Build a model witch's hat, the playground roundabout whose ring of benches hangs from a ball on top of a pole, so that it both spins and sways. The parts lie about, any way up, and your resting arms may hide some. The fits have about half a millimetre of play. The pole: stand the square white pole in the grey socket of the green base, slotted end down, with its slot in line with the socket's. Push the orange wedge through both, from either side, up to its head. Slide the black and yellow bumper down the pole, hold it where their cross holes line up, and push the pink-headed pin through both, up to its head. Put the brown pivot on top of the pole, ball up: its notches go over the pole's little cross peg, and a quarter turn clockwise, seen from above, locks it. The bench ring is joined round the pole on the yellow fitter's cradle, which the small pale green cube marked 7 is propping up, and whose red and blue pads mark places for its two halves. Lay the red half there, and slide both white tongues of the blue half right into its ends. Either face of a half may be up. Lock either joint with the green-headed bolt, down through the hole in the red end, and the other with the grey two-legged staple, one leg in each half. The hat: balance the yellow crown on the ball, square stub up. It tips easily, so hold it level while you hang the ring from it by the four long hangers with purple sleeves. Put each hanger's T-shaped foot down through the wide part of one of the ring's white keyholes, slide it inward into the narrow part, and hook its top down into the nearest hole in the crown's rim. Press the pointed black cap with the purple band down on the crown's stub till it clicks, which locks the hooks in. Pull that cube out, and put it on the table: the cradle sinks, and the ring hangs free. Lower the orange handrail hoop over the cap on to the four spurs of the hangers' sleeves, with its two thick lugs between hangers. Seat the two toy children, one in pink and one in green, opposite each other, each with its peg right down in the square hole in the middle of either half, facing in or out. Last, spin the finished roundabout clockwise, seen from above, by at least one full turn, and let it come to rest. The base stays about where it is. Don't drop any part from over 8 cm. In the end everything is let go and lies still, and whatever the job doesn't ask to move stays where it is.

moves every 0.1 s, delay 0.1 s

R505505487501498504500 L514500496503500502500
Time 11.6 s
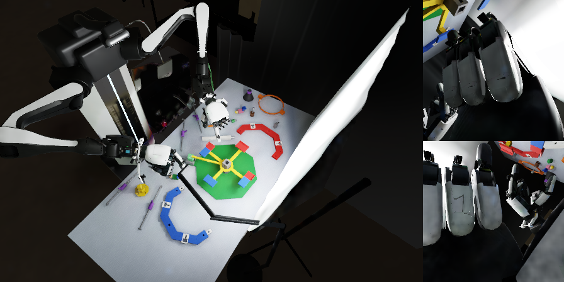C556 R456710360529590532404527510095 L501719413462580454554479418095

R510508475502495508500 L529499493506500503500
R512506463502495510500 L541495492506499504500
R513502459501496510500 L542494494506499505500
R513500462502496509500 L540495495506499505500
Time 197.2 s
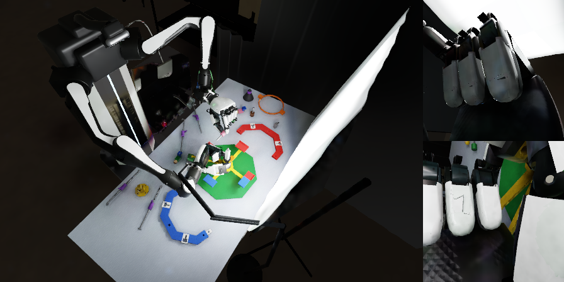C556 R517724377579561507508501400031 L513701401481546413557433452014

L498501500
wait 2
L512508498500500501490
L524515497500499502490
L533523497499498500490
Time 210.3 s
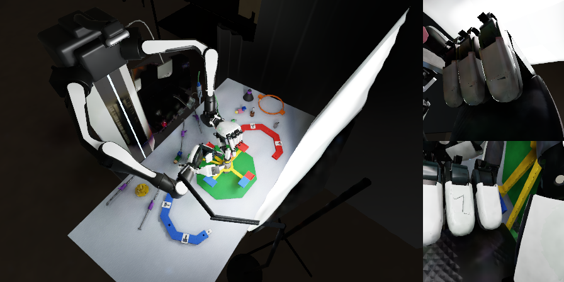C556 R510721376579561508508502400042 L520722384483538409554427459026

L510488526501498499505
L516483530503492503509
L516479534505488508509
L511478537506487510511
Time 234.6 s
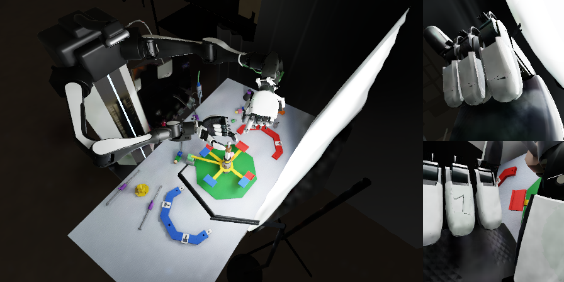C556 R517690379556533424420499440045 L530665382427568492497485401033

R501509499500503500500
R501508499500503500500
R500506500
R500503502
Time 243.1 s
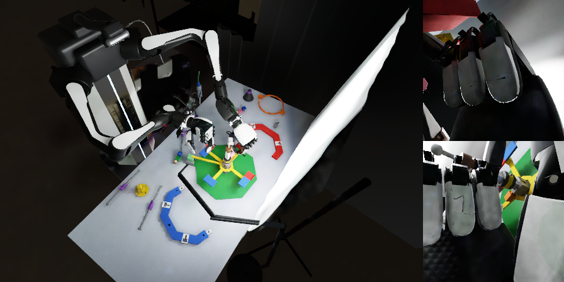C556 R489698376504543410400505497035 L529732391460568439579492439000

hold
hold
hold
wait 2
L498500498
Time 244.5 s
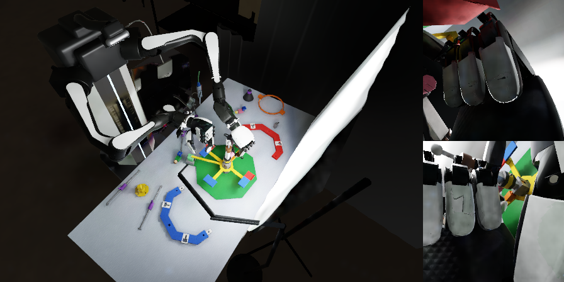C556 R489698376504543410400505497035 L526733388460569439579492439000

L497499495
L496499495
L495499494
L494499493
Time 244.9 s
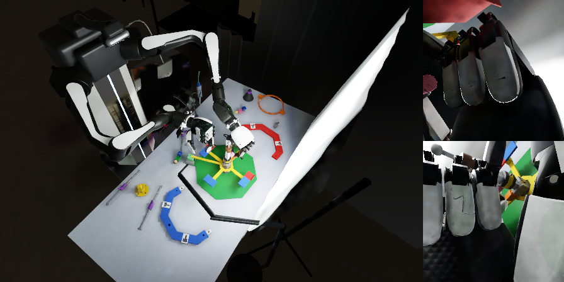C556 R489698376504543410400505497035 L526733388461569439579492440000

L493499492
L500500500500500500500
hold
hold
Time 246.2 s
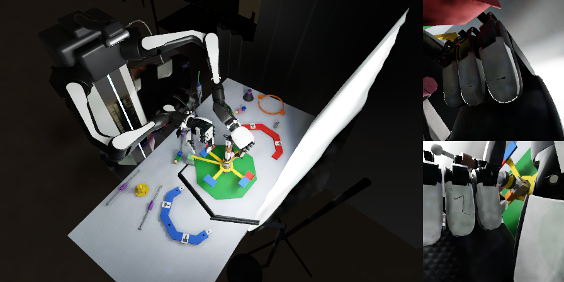C556 R489698376504543410400505497035 L526733388462570440580492440000

L495496495
L495496494
L495496494
L496497496
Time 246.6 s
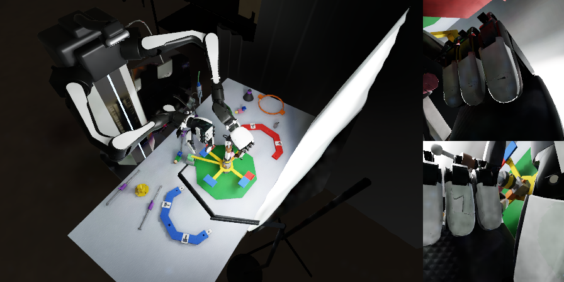C556 R489698376504543410400505497035 L525732387461570440579492440000

L497497497
L496497497
L496497496
L495498495
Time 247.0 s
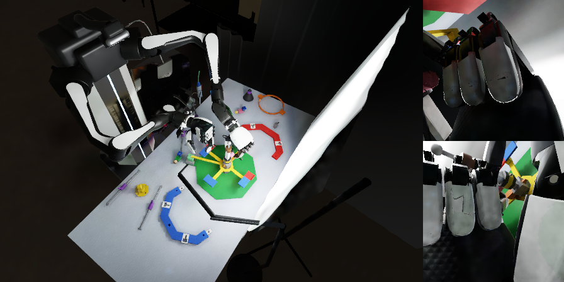C556 R489698376504543410400505497035 L525732386462570440580492440000

L495498494
L494498494
L493498493
L492498492
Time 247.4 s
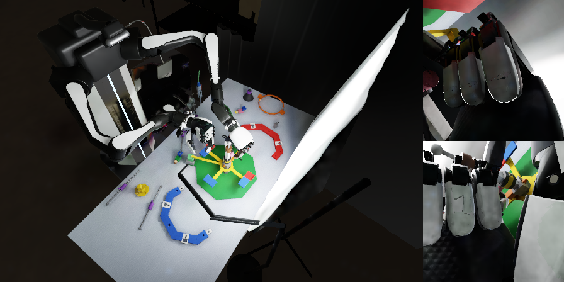C556 R489698376504543410400505497035 L525732386462571440580492440000

L493498492
L493498492
L493498492
L493498492
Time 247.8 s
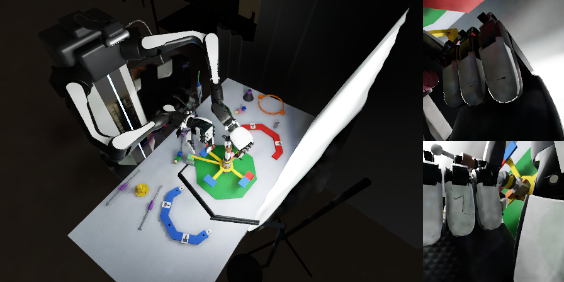C556 R489698376504543410400505497035 L525732386463571440580492441000

L493498492
L493498492
L493498492
L493498492
R491499502502496499500 L496499495499501501500
R482498504503493499500 L498500498500500500500
R473496505504490499500 L498499498
R467497504505489500500 L497499497
R464496504505488500500 L507495507500499500514
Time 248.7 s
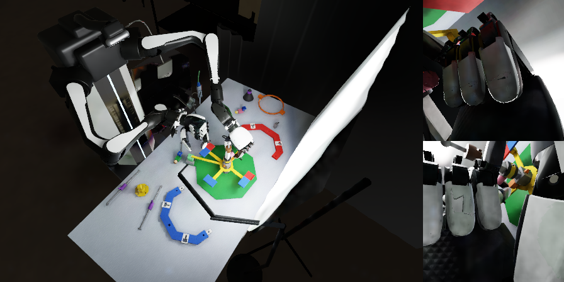C556 R483697379515547413401508487035 L525732386463571440580492441000

R463495503505488499500 L518490516500498500507
R474497500503492500500 L517490515500498500505
R486500496 L523485519502494499516
R495501496 L527480521503490499515
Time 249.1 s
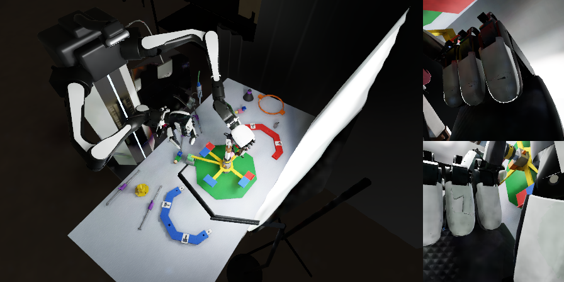C556 R472695382528552419404511474035 L527730389463571440581493441002

R498501498 L527477520502489499512
L528482522504490499518
L528488526506491500516
L529490526505490500513
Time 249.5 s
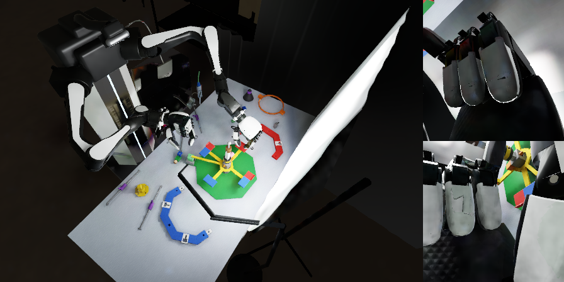C556 R471695381527552419404510474035 L537724397471576442587496451014

L531497528506490500516
L531505529508491500514
L525506523506493500511
L525506523506492500516
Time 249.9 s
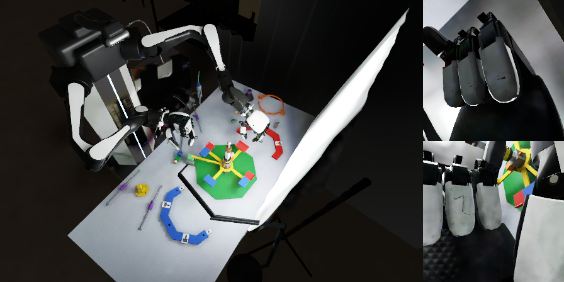C556 R471696381527552419404510474035 L547724406477581446592500460026

L526507526507491501514
L527507526506491501511
L529508524506491500518
L530509524508491499516
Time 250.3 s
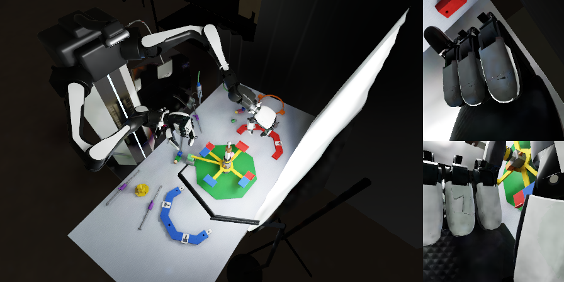C556 R471696381527552419404510474035 L557726415482585451596503471036

L528509522507491499513
L527513520506490499517
L526517519505490499515
L524517517505491498511
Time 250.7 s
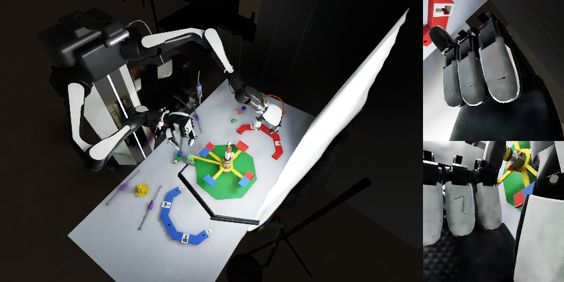C556 R471696381527552419404510474035 L568730423489589457598504483050

L515512511503495499508
L511510509502496499506
L511510509501496499505
L511510509502496499505
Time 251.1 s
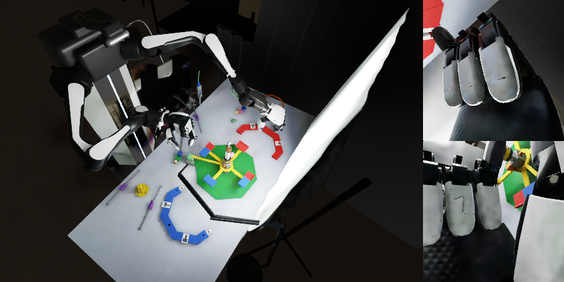C556 R471696381527552419404510474035 L574735427494591459600503491055

L510508509502497499505
L508506507501497499505
L506505506
L506504505501498499500
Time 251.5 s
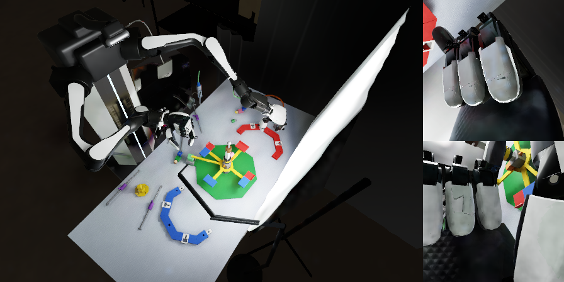C556 R471696381527552419404510474035 L577738430496591460600502495055

L506504506
L506505506502498499500
L505504505
L503502503
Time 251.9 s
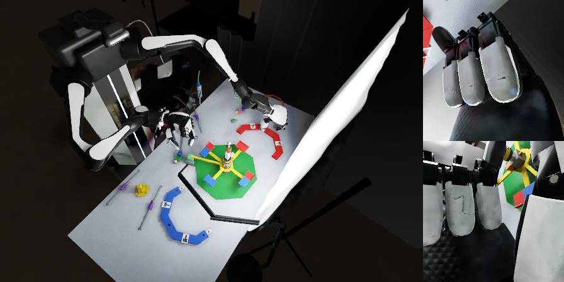C556 R471696381527552419404510474035 L579740431498592461600501497055

L501501502
L501500502
L501499502
L501499502
L501499502
hold
L509503489496498500495
L516505478493498500495
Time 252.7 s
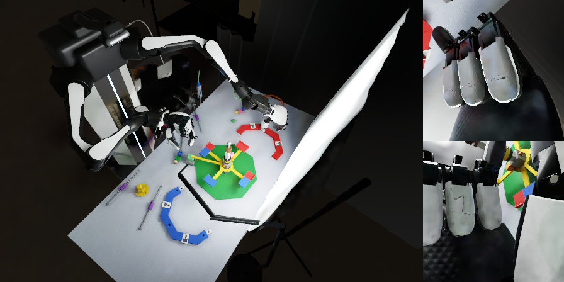C556 R471696381527552419404510474035 L580740431499592460600501498055

L513505480495499499500
L509506478495499499493
L508506479495499499493
L509505480494499499495
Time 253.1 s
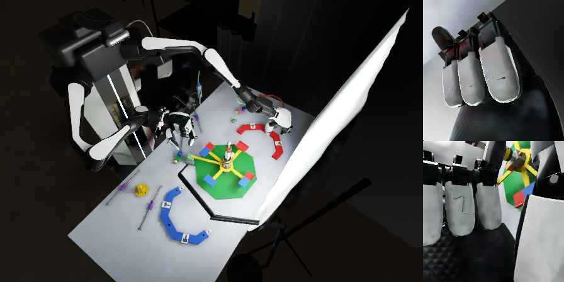C556 R471696381527552419404510474035 L585742425501589454600500501052

L506504486496499499500
L503507493
L500509497
L499510498
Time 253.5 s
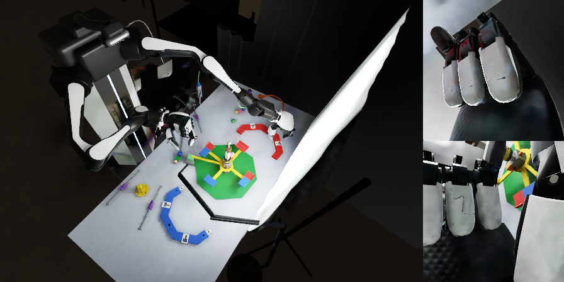C556 R471696381527552419404510474035 L587743421502587450600499502050

L499510499
L499509499
L499509499
L499508500
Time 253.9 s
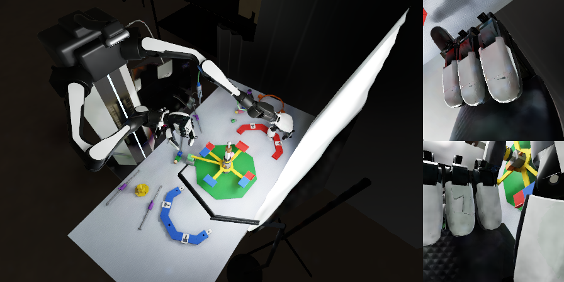C556 R471696381527552419404510474035 L587747421502587450600499502050

L499505499
L499502499
L499502499500500501460
L498502499500500501460
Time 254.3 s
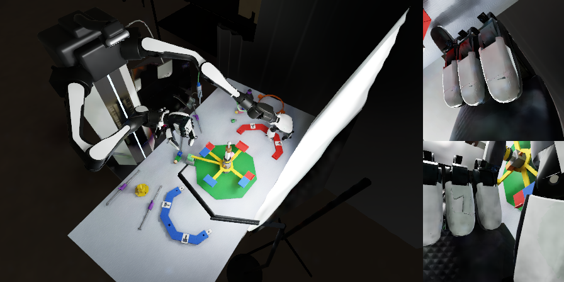C556 R471696381527552419404510474035 L587748421502587450600499502044

L499501498500500500465
L499500499500500500474
L499500499500500500474
L499501500500500500474
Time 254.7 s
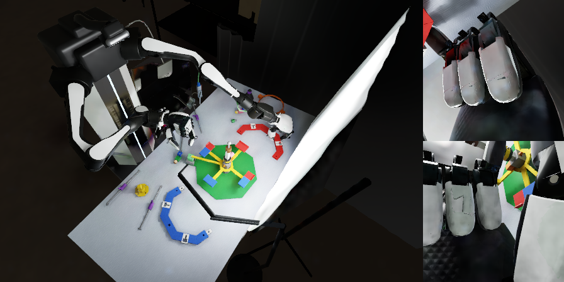C556 R471696381527552419404510474035 L587748421502587450600499503030

hold
hold
hold
hold
hold
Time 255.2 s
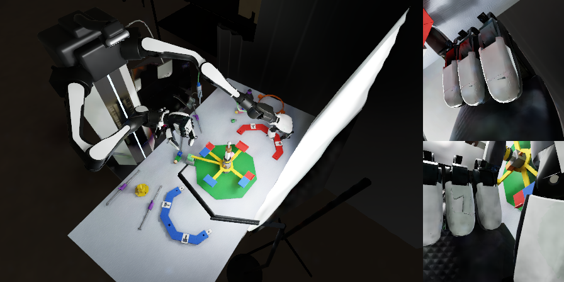C556 R471696381527552419404510474035 L587748421502587450600499503030

hold
R510503500498499495523 L499485499
R520507500497497490523 L499470499
R525512498496496489533 L490468490501500500490
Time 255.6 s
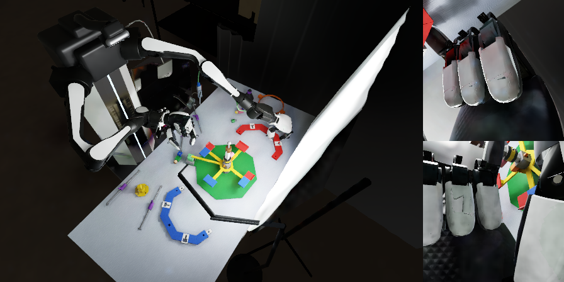C556 R474695381532549419405516473043 L585747420501587451600500502030

R526515498495496490526 L485471486501499500490
R523514497495497491519 L483477487
R520512499495498492533 L479479482500501501490
R519510499496498492529 L476478481
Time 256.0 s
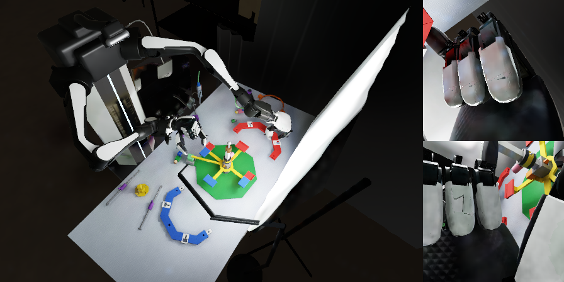C556 R483698380543538418410529467068 L580737415502588452600500503030

R519509500496497492521 L475477480499501501490
R511507500497499496512 L474479479
R504505500499500499508 L476479481498500501490
R501502501500500500506 L476480481
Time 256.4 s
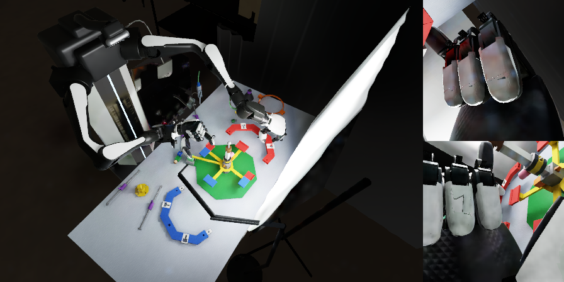C556 R488700379548531418414535463088 L569730406499588452600502501030

R501501502500500500505 L476483480
L476485481
L477486481
L477486480
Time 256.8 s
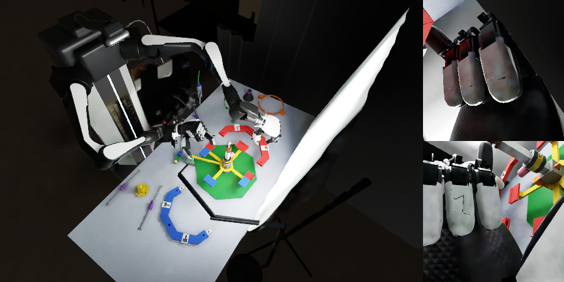C556 R488701380548531418414535463090 L560724400499587451600502502030

L476488478499499499490
L476492475
L478495477500500499490
L482495481
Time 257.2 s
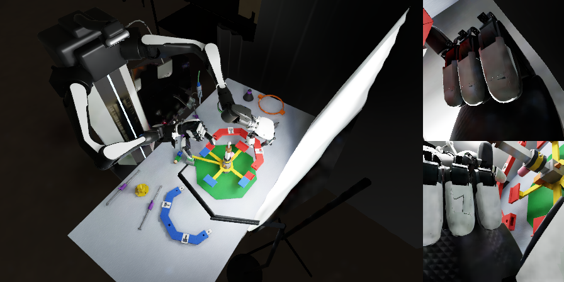C556 R488701380548531418414535463090 L552720393501587451600501504030

L488496488
L493501491499499499490
L497505494
L498506496
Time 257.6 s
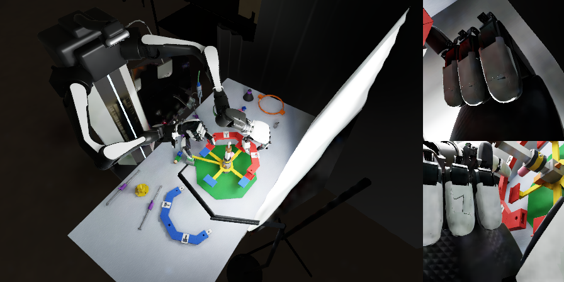C556 R488701380548531418414535463090 L547720388502586450600501504030

L498507497
L499506497501499499490
L499505497
L498505496
